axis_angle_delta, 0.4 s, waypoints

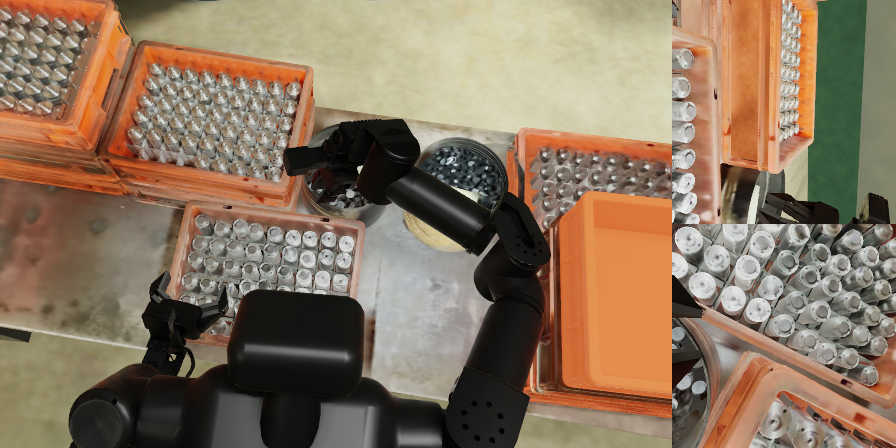R 468 16 213, -14 34 -93, 92 40 1, 25. L 259 233 233, 96 -13 -26, -13 -99 1, 107. Camera 5 -46 1314, 34 2 -94, 10 -100 1

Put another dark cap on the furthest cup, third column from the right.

right position: 4.6 -0.6 -1.7; rotation: 0.34 0.20 -0.92 4.3; gripper: 2.5
